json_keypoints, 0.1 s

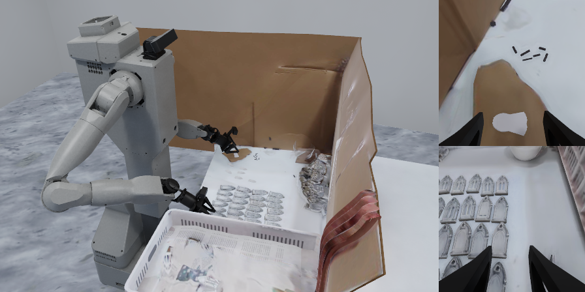R 444 -260 125, 86 11 -50, 8 -99 -9, 36. L 363 327 63, 63 46 -63, 54 -84 -9, 56. Camera 887 -1392 1306, -28 78 -56, 94 34 0
{"right": {"points": [341.5, -273.5, 185.3, 442.2, -232.1, 127.6, 446.4, -288.1, 122.4]}, "left": {"points": [288.1, 271.1, 138.3, 383.6, 294.5, 59.6, 342.9, 358.5, 66.1]}}

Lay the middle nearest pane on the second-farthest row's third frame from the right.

{"right": {"points": [335.3, -276.4, 185.0, 435.6, -234.1, 126.9, 440.2, -290.8, 121.7]}, "left": {"points": [286.8, 271.5, 133.3, 381.9, 295.1, 54.2, 340.5, 359.5, 60.8]}}
